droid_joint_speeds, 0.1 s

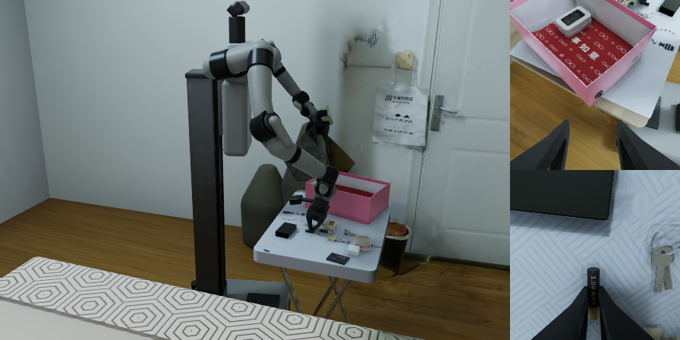R joints -15 41 -46 -79 -72 -49 -51, 326 -195 15, -24 5 -97, 23 97 0, 9. L joints 9 96 -26 -108 35 -28 -42, 359 283 206, 22 -75 -62, -96 -28 -1, 39. Torso joints 706. Base. Camera 301 -1827 837, -11 93 -34, 99 11 0

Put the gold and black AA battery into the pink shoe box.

[-0.01, 0.11, -0.06, -0.21, 0.19, 0.06, -0.18, 1.00, 0.00, 0.00, 0.00, 0.00, 0.00, 0.00, 0.00, 0.55, 0.000, 0.000, 0.000, 0.00]
